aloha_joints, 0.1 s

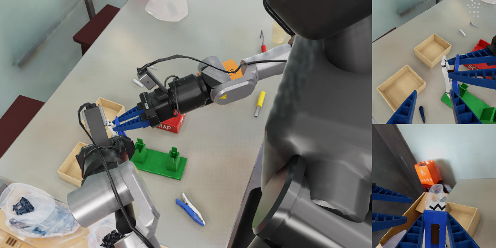R joints -13 -35 37 -104 152 -6 114, 443 -4 180, 72 67 -18, 57 -72 -40, 28. L joints -20 33 -16 -116 -128 -62 -78, 436 60 195, 51 -61 -60, -73 -68 6, 44. Camera 85 414 937, 22 -53 -82, -92 -38 0
[-0.353, 0.570, -0.276, -2.022, -2.238, -1.079, -1.366, 0.43, -0.232, -0.616, 0.647, -1.817, 2.651, -0.107, 1.991, 0.28]

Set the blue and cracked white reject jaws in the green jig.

[-0.352, 0.566, -0.288, -1.990, -2.218, -1.060, -1.331, 0.42, -0.237, -0.558, 0.654, -1.736, 2.681, -0.023, 1.962, 0.00]
